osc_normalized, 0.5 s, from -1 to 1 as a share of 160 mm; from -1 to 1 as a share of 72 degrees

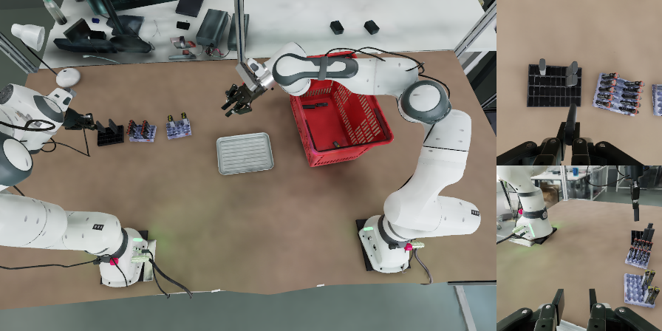R 464 81 272, -34 79 -50, 92 40 0, 33. L 477 660 179, 25 -21 -95, 17 -95 26, 10. Camera -175 15 1166, 41 -1 -91, -5 -100 -1

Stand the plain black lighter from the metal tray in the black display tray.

[-0.005, -0.008, 0.001, -0.002, -0.001, 0.001, 0.25, 0.157, 0.160, -0.312, 0.008, -0.004, -0.007, 1.00]
